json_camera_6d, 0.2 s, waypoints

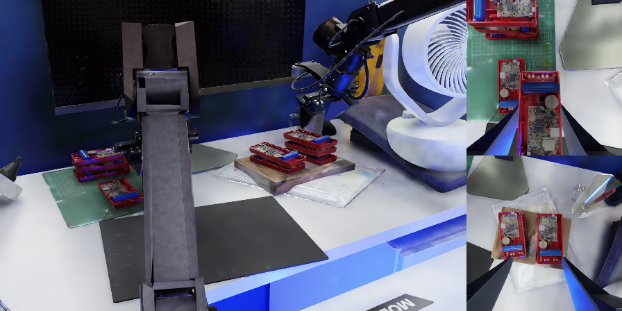R 184 -77 1052, -30 70 65, 77 -23 60, 81. L -162 26 975, -22 70 68, 87 -17 46, 60. Camera 427, -1 -94 -35
{"right": {"position": [0.184, -0.077, 1.052], "rotation": [-0.564, -0.682, 0.465, 0.767, -0.227, 0.600], "gripper": 0.081}, "left": {"position": [-0.162, 0.026, 0.975], "rotation": [-0.435, -0.694, 0.574, 0.873, -0.170, 0.457], "gripper": 0.060}}

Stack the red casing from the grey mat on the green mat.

{"right": {"position": [0.189, -0.076, 1.059], "rotation": [-0.565, -0.683, 0.463, 0.766, -0.226, 0.602], "gripper": 0.082}, "left": {"position": [-0.193, 0.031, 0.977], "rotation": [-0.438, -0.688, 0.579, 0.872, -0.166, 0.461], "gripper": 0.047}}
